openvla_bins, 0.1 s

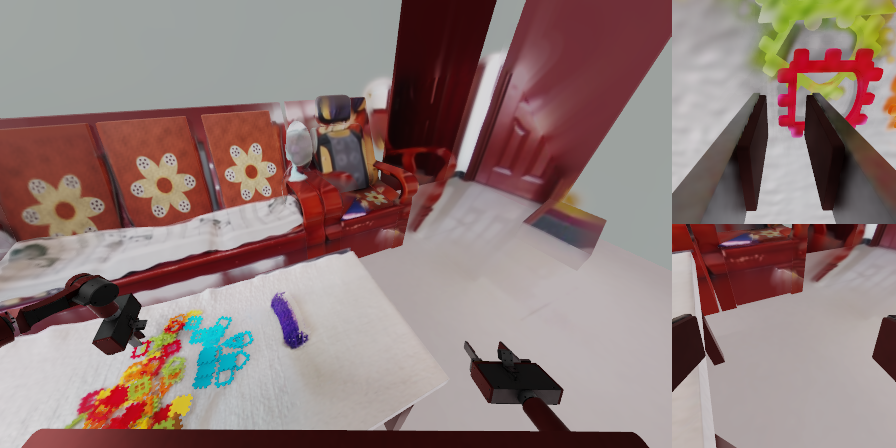R 425 353 652, 1 -22 98, 100 1 -1, 92. L -666 390 769, 0 81 59, 33 56 -76, 19. Base. Camera 793, 0 -81 -58

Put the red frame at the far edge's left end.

128 128 128 128 128 128 254 128 128 128 128 128 128 50 128 128 128
